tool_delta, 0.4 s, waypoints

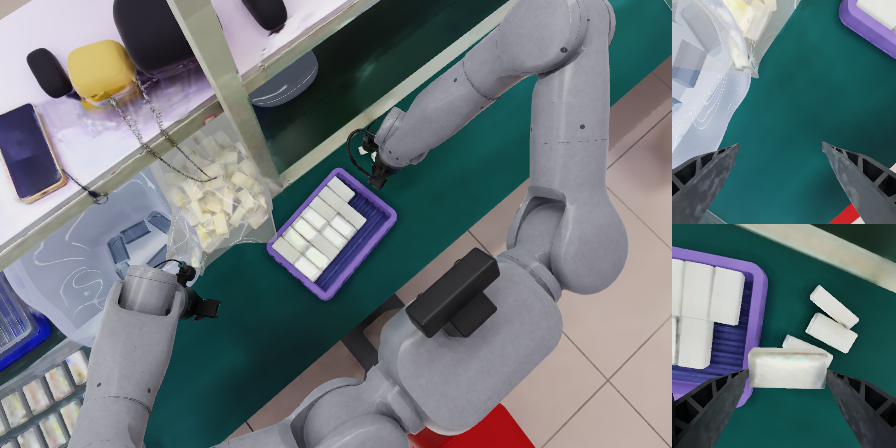R 122 994 376, -3 99 11, 52 -8 85, 68. L -306 957 41, 0 100 0, 98 0 -19, 81. Camera 1089, 0 97 23, 100 0 0

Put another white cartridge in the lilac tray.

R514473504496509443489 L500500500500500500501
